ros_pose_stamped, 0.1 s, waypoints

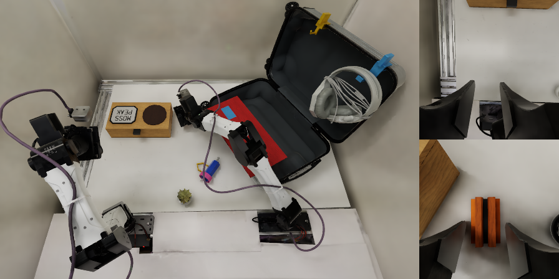R 511 94 21, 69 36 -62, 47 -88 2, 57. L 191 370 278, 67 3 -74, 4 -100 -1, 35. Camera -180 5 950, 52 -2 -86, -2 -100 2
right_pose: {position: {x: 0.5112, y: 0.0938, z: 0.0209}, orientation: {x: -0.873, y: -0.222, z: -0.423, w: 0.099}}
right_gripper: {position: 0.0569}
left_pose: {position: {x: 0.1912, y: 0.3701, z: 0.2782}, orientation: {x: -0.933, y: -0.019, z: -0.359, w: 0.011}}
left_gripper: {position: 0.0351}

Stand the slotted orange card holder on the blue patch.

right_pose: {position: {x: 0.5135, y: 0.0945, z: 0.0244}, orientation: {x: -0.869, y: -0.227, z: -0.427, w: 0.101}}
right_gripper: {position: 0.0581}
left_pose: {position: {x: 0.1910, y: 0.3698, z: 0.2785}, orientation: {x: -0.933, y: -0.021, z: -0.360, w: 0.010}}
left_gripper: {position: 0.0360}
